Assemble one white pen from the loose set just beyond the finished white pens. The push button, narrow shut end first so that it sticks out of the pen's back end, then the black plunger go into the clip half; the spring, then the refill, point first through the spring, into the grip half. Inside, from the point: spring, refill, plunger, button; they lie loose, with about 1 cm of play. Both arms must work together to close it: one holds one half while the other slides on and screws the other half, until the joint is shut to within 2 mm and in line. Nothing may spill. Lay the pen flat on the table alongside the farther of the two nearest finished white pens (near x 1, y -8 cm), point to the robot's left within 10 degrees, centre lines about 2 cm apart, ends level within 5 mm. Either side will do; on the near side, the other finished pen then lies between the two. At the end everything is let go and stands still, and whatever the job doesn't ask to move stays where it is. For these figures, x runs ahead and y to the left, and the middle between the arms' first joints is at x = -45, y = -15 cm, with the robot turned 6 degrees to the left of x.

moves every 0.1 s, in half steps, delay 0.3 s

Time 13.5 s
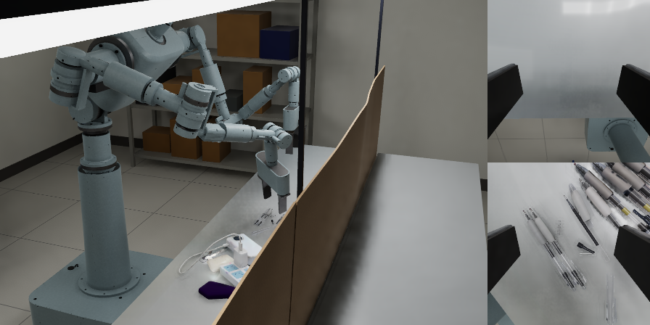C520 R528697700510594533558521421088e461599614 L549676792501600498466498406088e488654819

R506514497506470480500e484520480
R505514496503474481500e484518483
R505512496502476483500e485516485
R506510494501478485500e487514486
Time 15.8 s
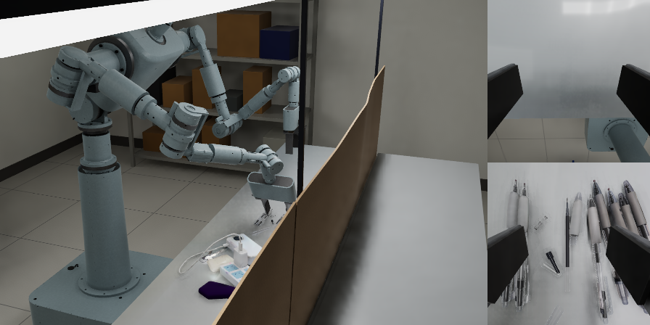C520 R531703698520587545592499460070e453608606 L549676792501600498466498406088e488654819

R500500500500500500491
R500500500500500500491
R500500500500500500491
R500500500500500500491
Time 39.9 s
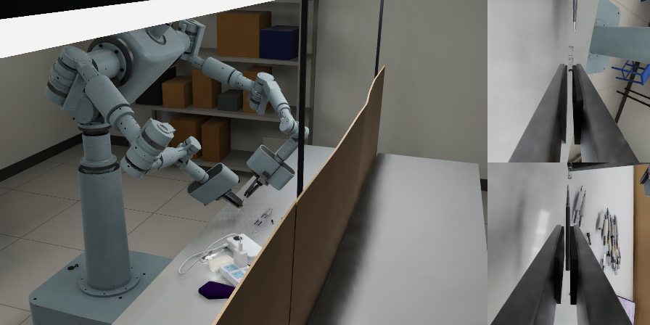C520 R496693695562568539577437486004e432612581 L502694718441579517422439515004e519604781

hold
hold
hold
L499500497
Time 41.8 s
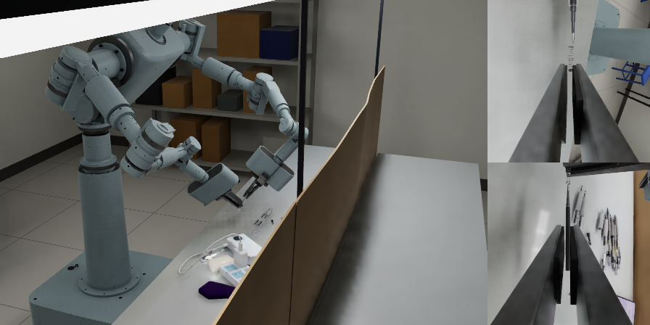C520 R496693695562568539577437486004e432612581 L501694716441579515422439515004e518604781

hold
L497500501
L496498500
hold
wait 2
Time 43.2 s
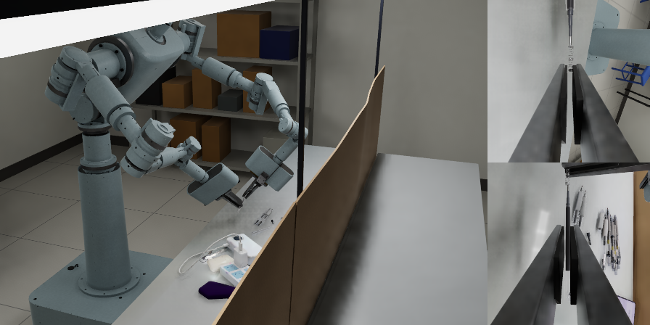C520 R496693695562568539577437486004e432612581 L501694716441579515422439515004e518604780

L498498499
L498498499
L499500497
hold
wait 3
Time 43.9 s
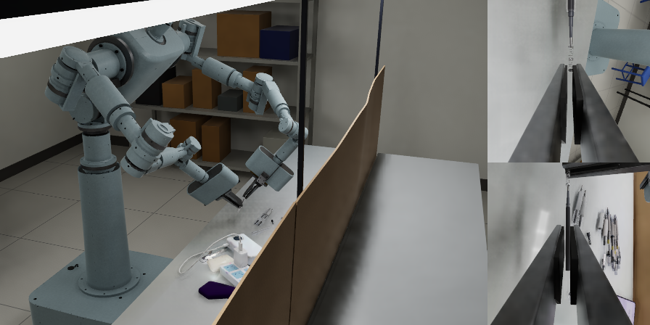C520 R496693695562568539577437486004e432612581 L501694715441579515422439515004e518604780

hold
L499500497
L498500495
L500500496
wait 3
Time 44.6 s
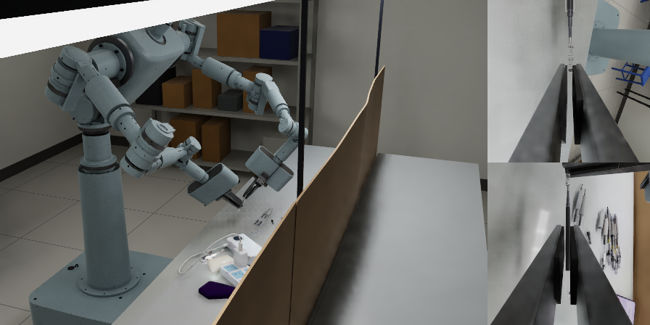C520 R496693694563568539577438485004e432612581 L501694715441579516422439515004e517604779

hold
L500502500
L500502500
hold
hold
hold
hold
L501502498
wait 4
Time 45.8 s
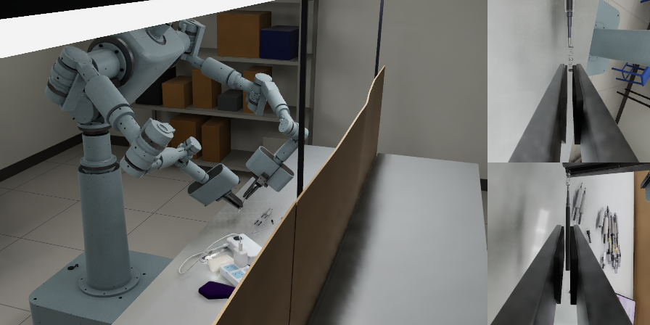C520 R497693694563568539577437485004e432612581 L501694715441579516422439515004e517604778

hold
L498502499
L497500496
L498500495
L500502496
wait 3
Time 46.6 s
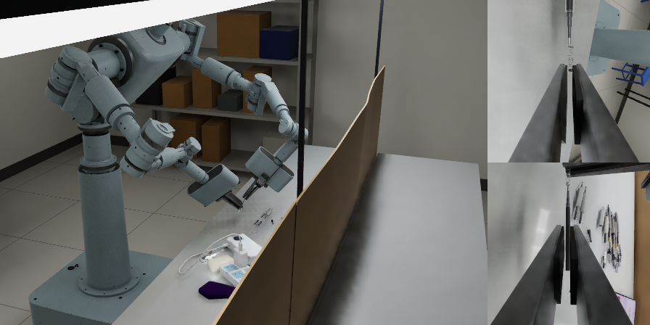C520 R497693693563568538577438485004e432612581 L501694714441579516422439515004e516604778

hold
hold
L499502497
L499500497
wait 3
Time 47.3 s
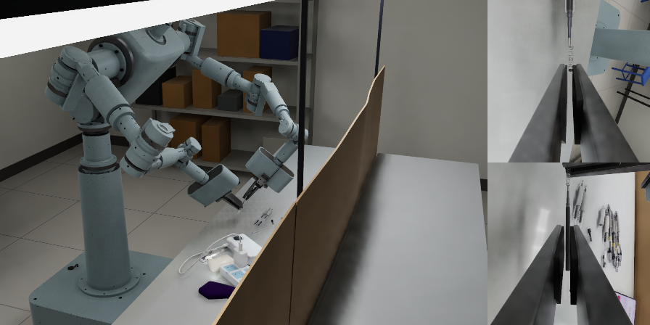C520 R497694693563568538577438486004e432612581 L501695714441579516422439515004e516604777

hold
hold
hold
L500500496
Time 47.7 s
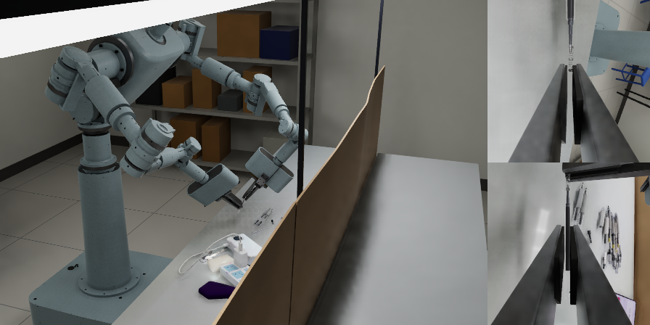C520 R496693694562568539577438486004e432612581 L501695713441579516422439515004e516604777

L499500493
L498500490
L498500490
L497502489
L497502489
L498500490
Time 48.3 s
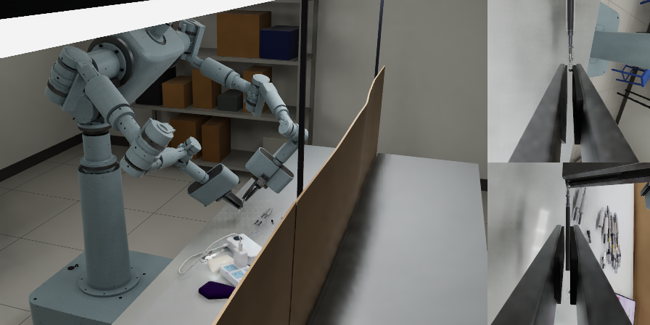C520 R497693694563568538577438485004e432612581 L500694711441579515422439515004e514604774

L498500490
L498500492500500500514
L497498496500498500511
hold
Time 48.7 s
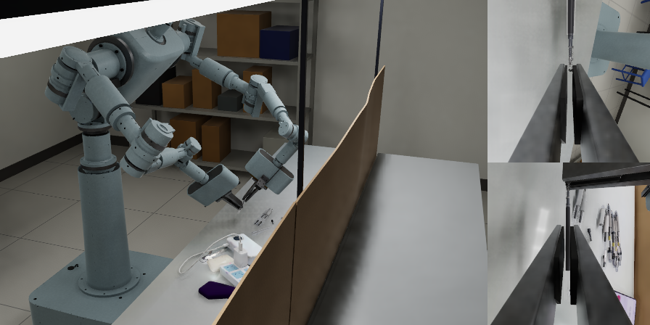C520 R497694693563568538577438485004e432612581 L501695710441579516422439515004e512604772

hold
hold
hold
hold
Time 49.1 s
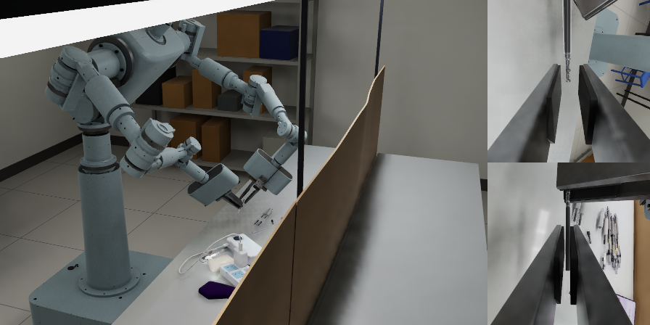C520 R497693694563568539577438485004e432612581 L499694708440579515423438515015e512604771

hold
L507492499
L512482499
L511476497500500500507
L508474498500500500507
L505486498
L503488504498502499520
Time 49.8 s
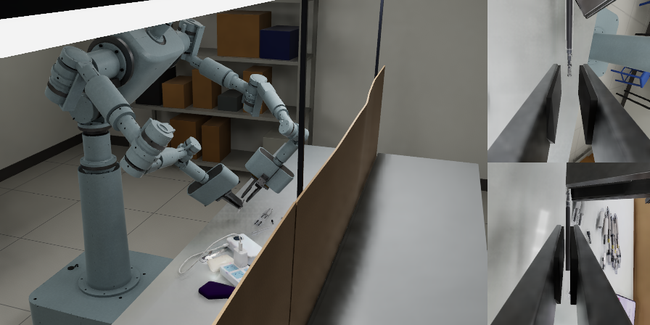C520 R497693694563568539577438485004e432612581 L501692709440579515423438514020e513603771

L503482511500500500520
L502488508
L503498504
L500500500
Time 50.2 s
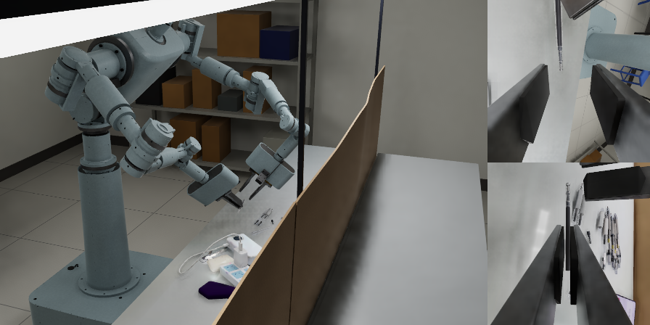C520 R497693694563568539577438485004e432612581 L501688709440579515423439515040e514601772

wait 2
L508506502498502495500e503500504
L529526502495506484500e505500507
L552548501493512471500e506502510
L570558497490518460500e507504513
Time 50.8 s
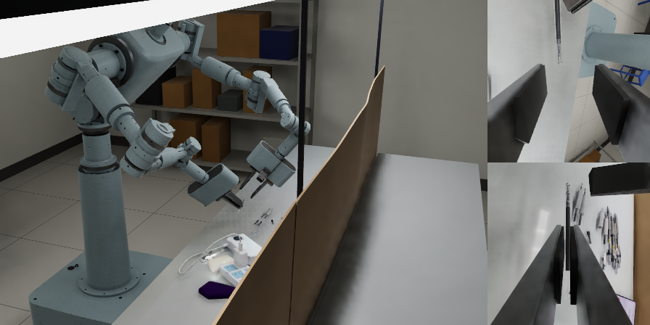C520 R497693694563568539577438485004e432612581 L502688710442580515422440516042e516600775

L581556489486522454500e509504516
L585548477483526455500e510504519
L578534469482528458500e509504516
L563520463481526463500e510504519
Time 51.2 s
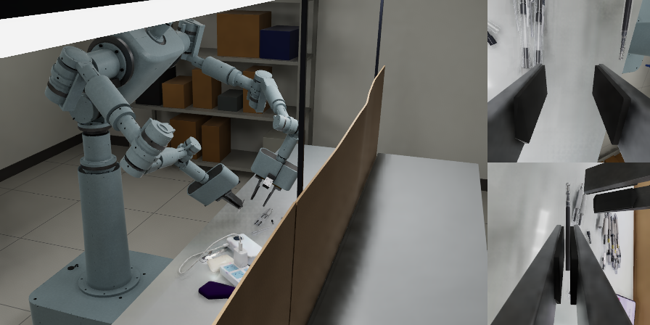C520 R497693694563568539577438485004e432612581 L517699708469594513411467531042e517601777

L545510467484522471500e508502515
L522504480490514485500e506502510
L507502495497504496500e501502503
hold
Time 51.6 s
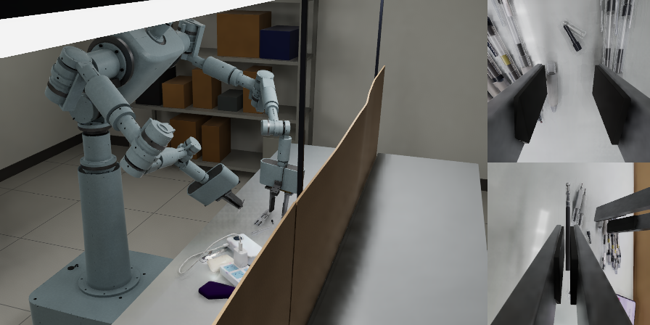C520 R497693694563568539577438485004e432612581 L532704700499600502414498551042e519601781

hold
hold
hold
L498504490500494500495
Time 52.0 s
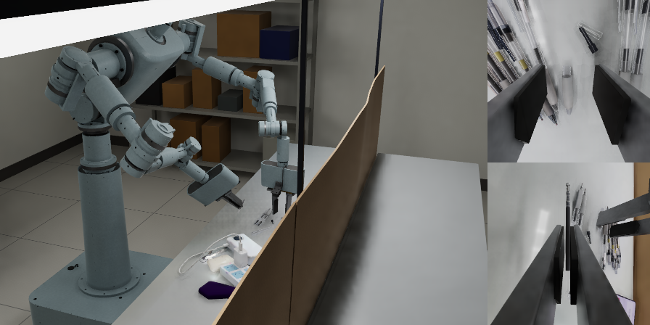C520 R497693694563568539577438485004e432612581 L533705699500600501414500552042e519602781

L493506483500488500495
L493504487500492500491
L498502495500498500491
L500502500500500500491
L500500500500500500491
L500500500500500500491
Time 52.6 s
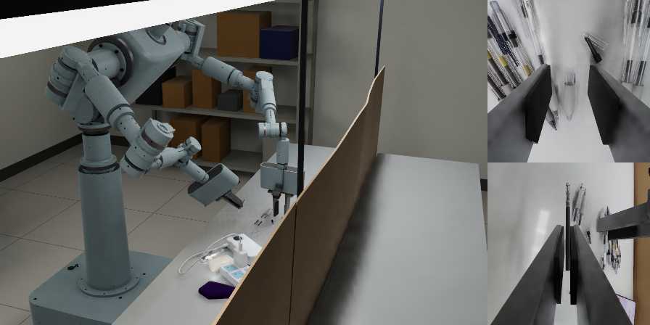C520 R497693694563568539577438485004e432612581 L533705697501600501412500547031e518602779

L498500499500500500491
L500500500500500500495
hold
hold
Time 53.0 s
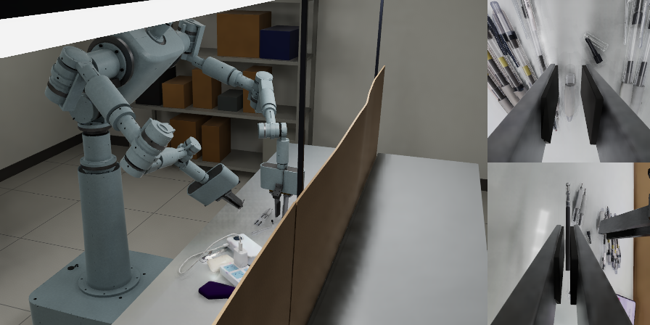C520 R497693694563568539577438485004e432612581 L532705697501600501412500547017e518602779

hold
L500508500
L500516500
L500514500
L500510500
L500512500
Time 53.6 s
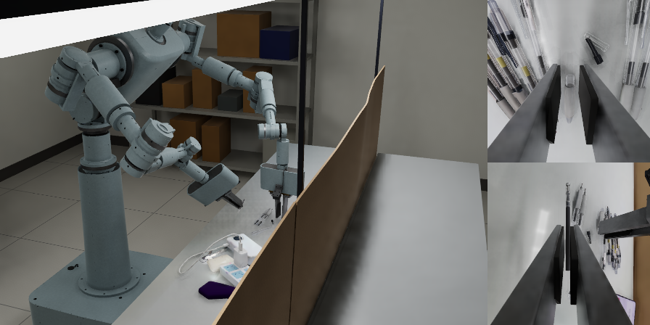C520 R497693694563568539577438485004e432612581 L532707697500600501412500547016e518603779

L500510500
L500506500
L500504500
L500504500
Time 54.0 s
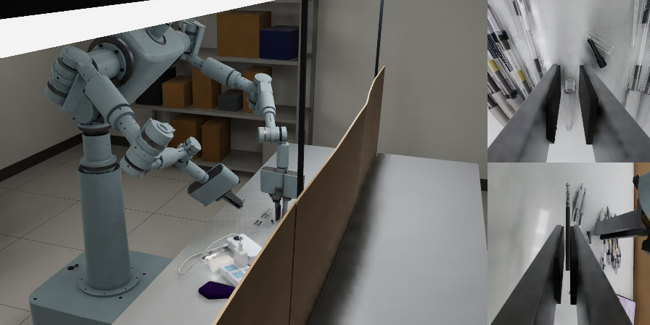C520 R497693694563568539577438485004e432612581 L532709697500600501412500547016e517604778

hold
hold
L500500500500500500495
L498500499500500500495
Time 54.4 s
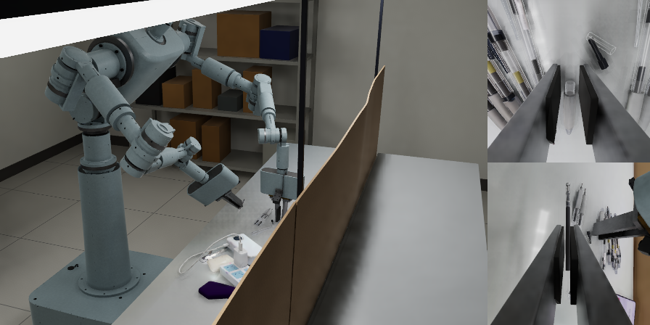C520 R497693694563568539577438485004e432612581 L532710697500600501412500547016e516605778

L500500500500500500494
L500500500500500500495
L500500500500500500495
L500500500500500500495
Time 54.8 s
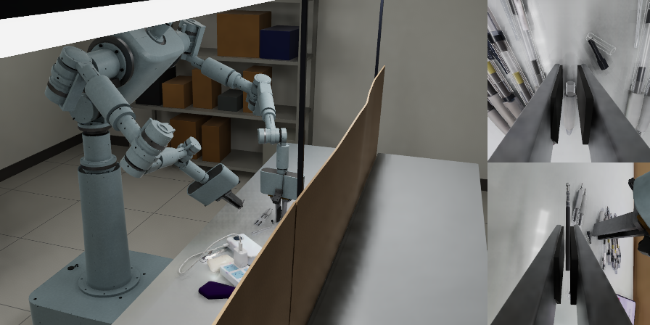C520 R497693694563568539577438485004e432612581 L532710697500600501412500547010e516605778

L500500500500500500495
L501494503500500500505
L502486505
L499490506
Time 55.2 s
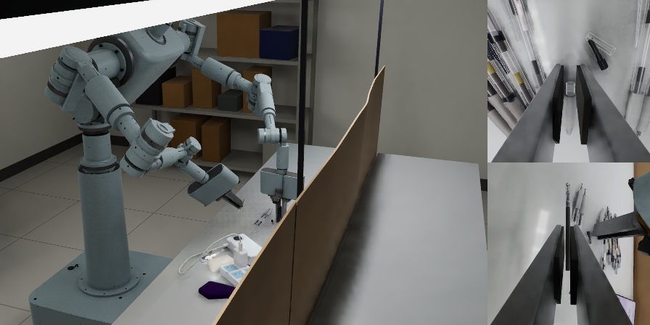C520 R497693694563568539577438485004e432612581 L532710697500600501412500547010e516604778

L499498506
L497500505
L498500504
L498500504
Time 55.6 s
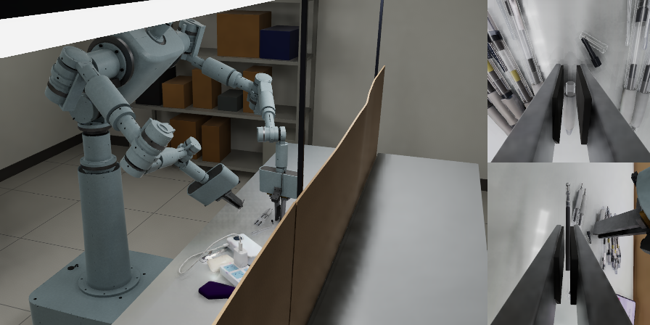C520 R497693694563568539577438485004e432612581 L531709698500600501412500547010e517604780

L498500504
L499502502
L499504502
L497504501
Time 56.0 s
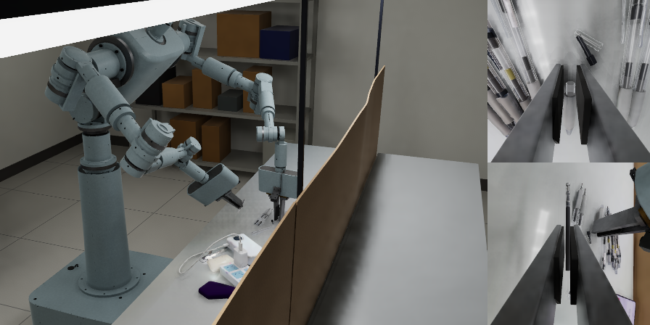C520 R497693694563568539577438485004e432612581 L531709699500600501412500547010e518604780

L497504501
L499504502
L499504502
L498502499
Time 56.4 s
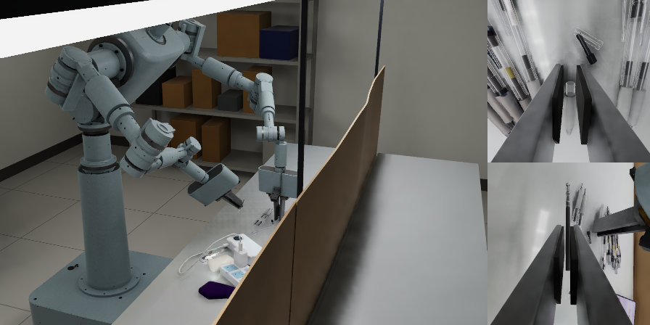C520 R497693694563568539577438485004e432612581 L531709699500600501412500547010e518604781

L497502496
L498502499500500500514
L499500502500500500510
L500500500
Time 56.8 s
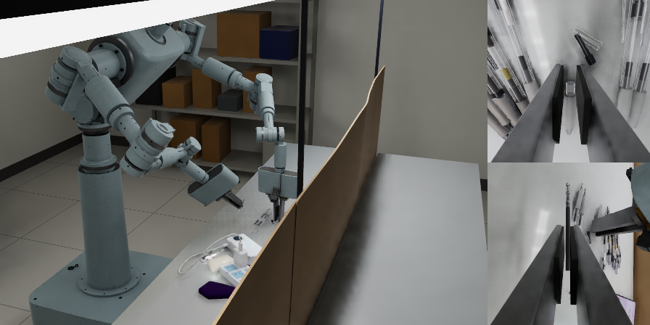C520 R497693694563568539577438485004e432612581 L531710699500600501412500547010e518605781

hold
hold
hold
hold
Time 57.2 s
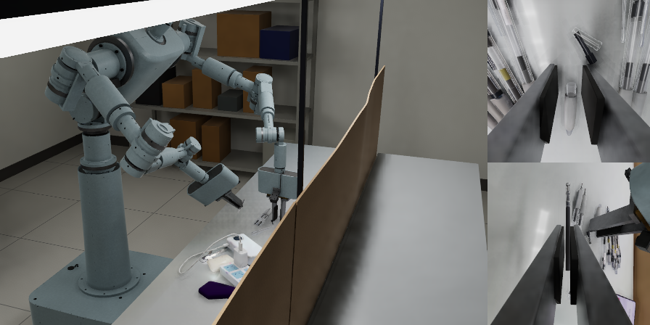C520 R497693694563568539577438485004e432612581 L530710699500600501412500547021e518605781

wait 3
L504498509491502504500
L508496515484502509500
L511494522483500511500
L509494521481500510500
L511496522480502512500
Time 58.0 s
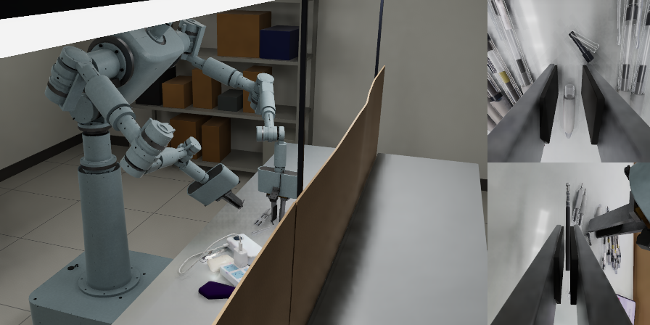C520 R497693694563568539577438485004e432612581 L531710700497600494412500548021e520606787

L511498522480502512500
L510496519481500510500
L507496520483500511500
L505498512490500506500
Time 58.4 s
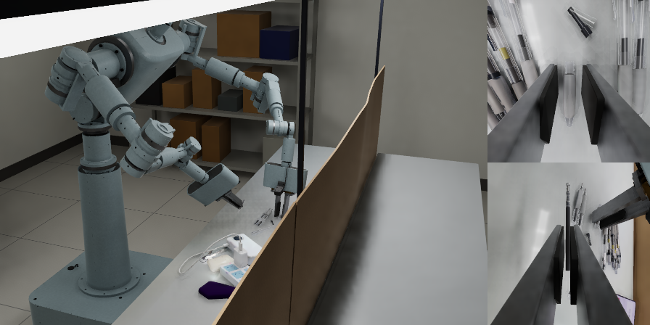C520 R497693694563568539577438485004e432612581 L533709704488597479413500550021e525608802

L503502504
L501504498
L499504497
L500504500
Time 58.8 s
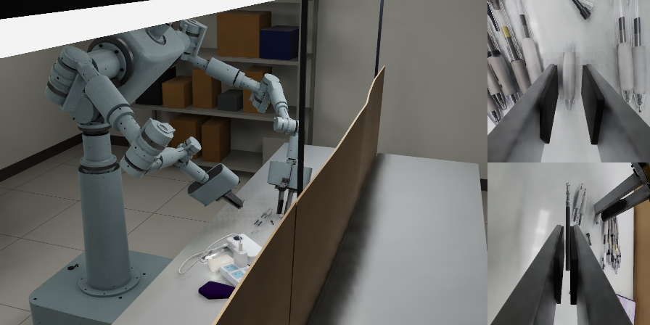C520 R497693694563568539577438485004e432612581 L534708707484595472413500550021e526611811

hold
hold
L498498499500500500495
L498498499500500500495
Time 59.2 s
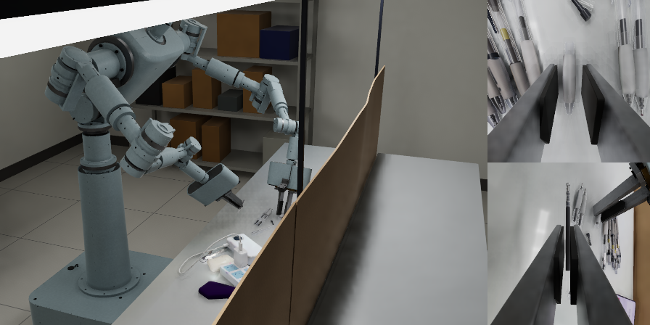C520 R497693694563568539577438485004e432612581 L534709707484594471413500550021e525611810

L500500500500500500492
L500500500500500500492
L500500500500500500494
L500500500500500500495
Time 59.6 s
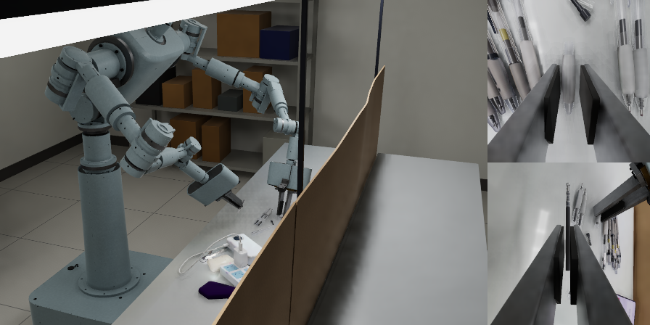C520 R497693694563568539577438485004e432612581 L534709707484594471413500550013e525611810

L500500500500500500495
L500500500500500500495
L500500500500500500505
L504488502
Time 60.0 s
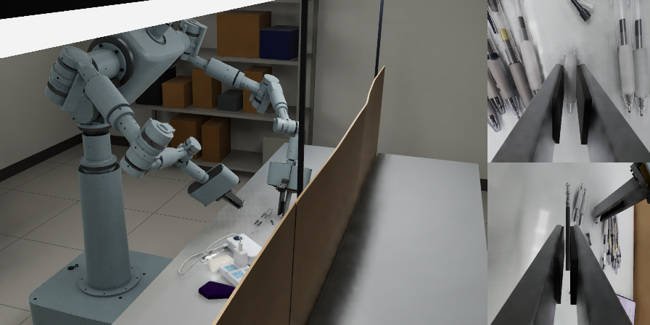C520 R497693694563568539577438485004e432612581 L534709707484594471413500550010e525611810

L504476502
L502482501
L502484501
L500480500
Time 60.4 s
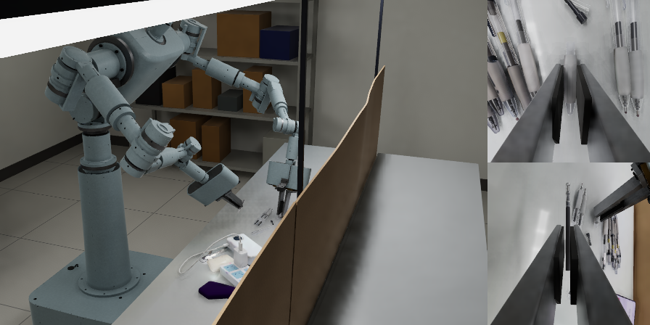C520 R497693694563568539577438485004e432612581 L534707706484594472414500550011e526611811

L501476498
L501476498
L501486498
hold
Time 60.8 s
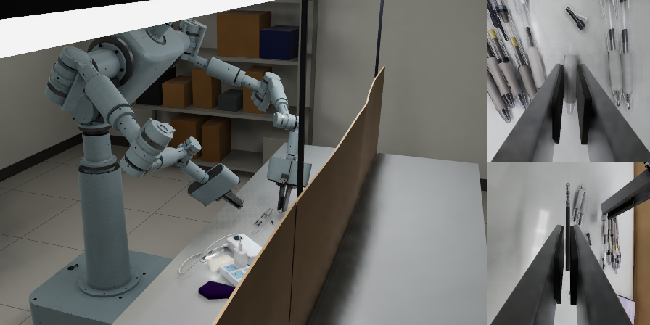C520 R497693694563568539577438485004e432612581 L534703707484594472414500550011e527609812

hold
hold
L486502509502496508500e499502502
L447504526512484529500e499504502
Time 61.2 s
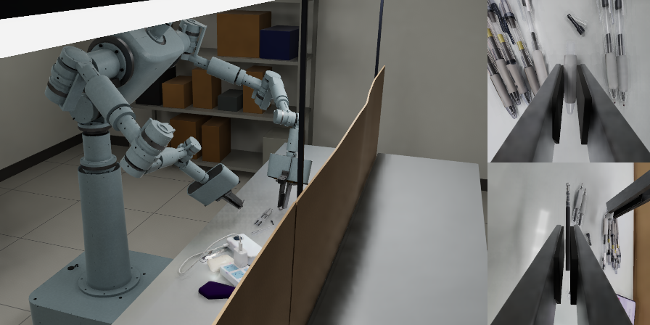C520 R497693694563568539577438485004e432612581 L534701706484594471414500550011e527608812

L407500543521470550500e497508501
L382484546527466560500e495510504
L378466541528470563500e495510502
L401458528524476553500e496508503
L440468515513486534500e497506501
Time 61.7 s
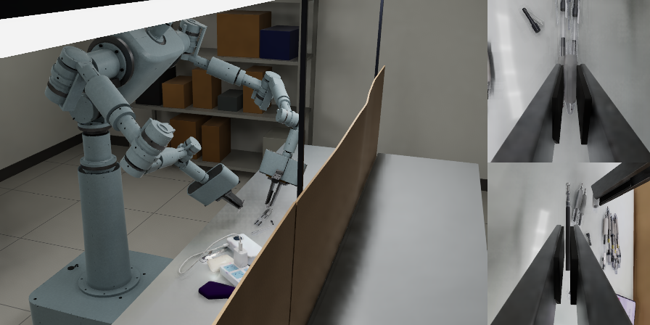C520 R497693694563568539577438485004e432612581 L515700715457588480412464530011e527609812

L479488505505496512500e499502502
hold
hold
hold
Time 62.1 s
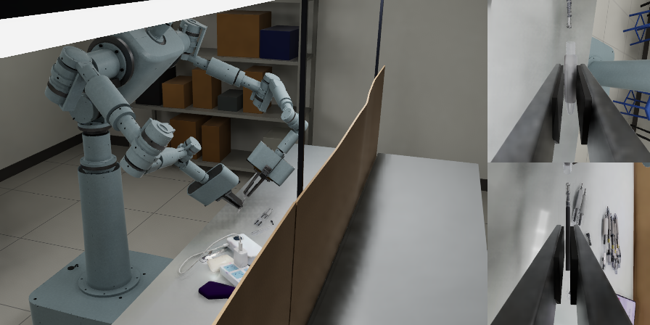C520 R497693694563568539577438485004e432612581 L501693719437576483422439514011e526610813

hold
L499502497
L500502496
L500500496
hold
L499502497
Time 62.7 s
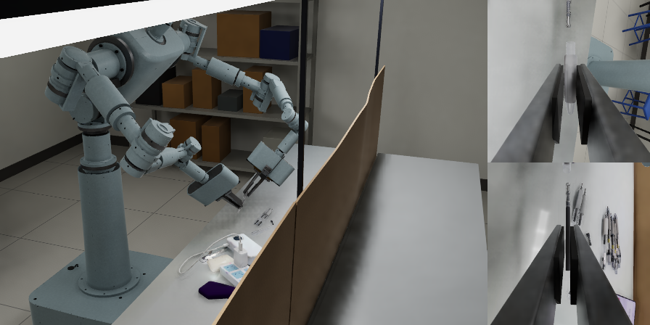C520 R497693694563568539577438485004e432612581 L502694719437576483422439514011e526610812

L499502497
L499502497
L499502497
hold
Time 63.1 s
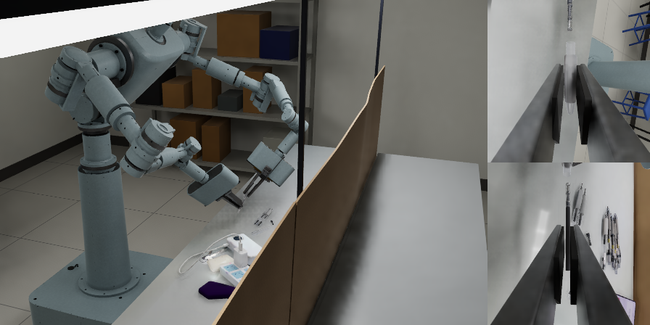C520 R497693694563568539577438485004e432612581 L502694718437576483422439514011e526610812

hold
hold
hold
R498500499 L501500498
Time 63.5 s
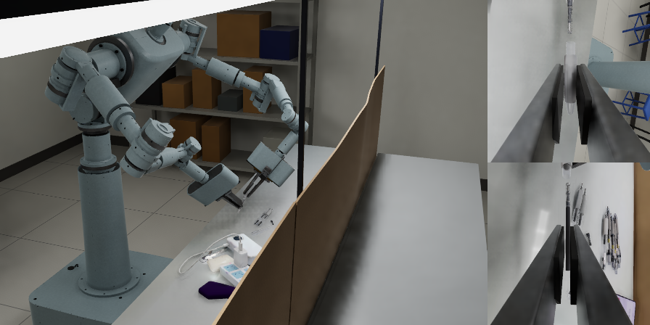C520 R497693694563568539577438485004e432612581 L501694718437576483422439514011e526610811

R497498501 L500500496
L498500495
L500500496
hold
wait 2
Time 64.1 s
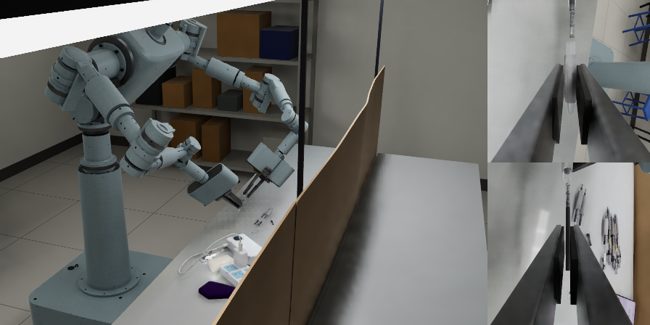C520 R496693694562568539577438486004e432612581 L501694717437576483422439514011e526610810

hold
hold
R501502498
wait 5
R502502501
hold
hold
hold
hold
L499500497
L498500495
L498500495
hold
L499500497
L498500495
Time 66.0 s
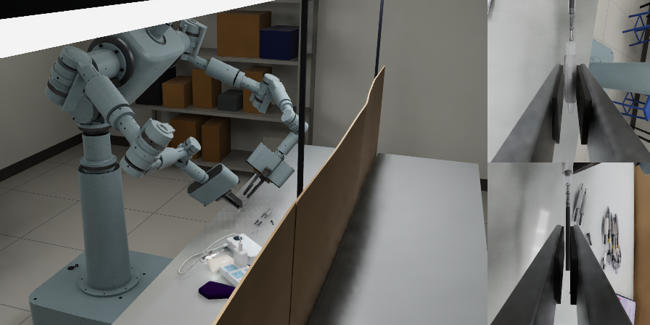C520 R496693694562568539577438485004e432612581 L501694716437576483422439514011e526610810

L498500495
L497500496
L500500496
L500500496
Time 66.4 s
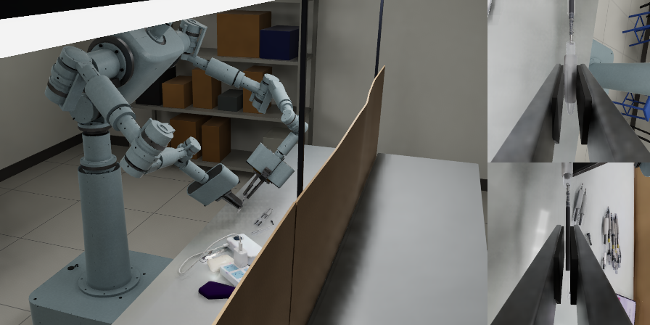C520 R496693694562568539577438485004e432612581 L501694715437576483422439514011e525610809

L498500495
Re508492502 L498500495
Re508492502
hold
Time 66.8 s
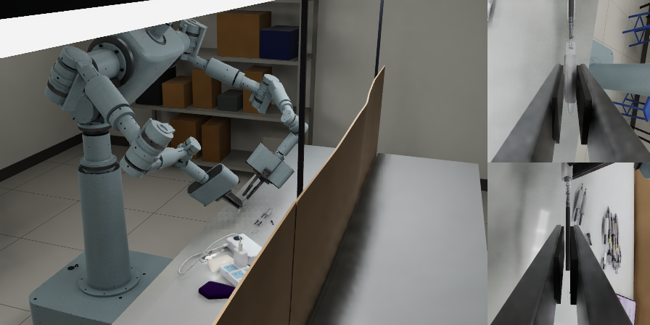C520 R496693694562568539577438485004e432612581 L501694714437576483422439514011e525610808

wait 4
L499500497
L498500495
L500500496
L500500496
L500500496
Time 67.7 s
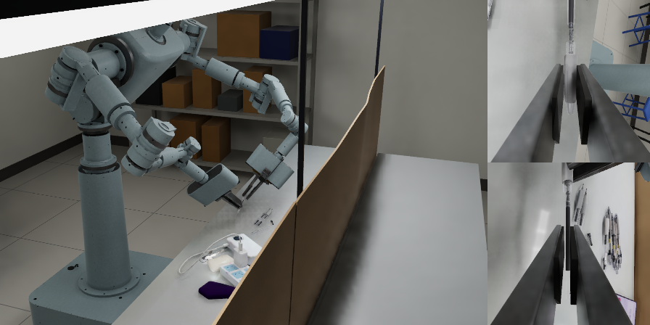C520 R496693694562568539577438486004e433611581 L500694714437576483422439514011e525610807

L500500496
L499500497
L497500496
L500500496
